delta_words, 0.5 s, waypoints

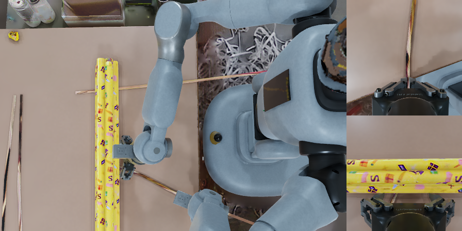R -187 1346 72, -42 90 -5, -3 5 100, 102. L 84 1348 -76, -2 100 1, 36 0 93, 6. Camera 1361, 0 99 17, 100 0 0

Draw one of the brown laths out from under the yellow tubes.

R right 3 up 11 away 6 L right 60 up 3 away 3 cw 2 tipright 1 close 5
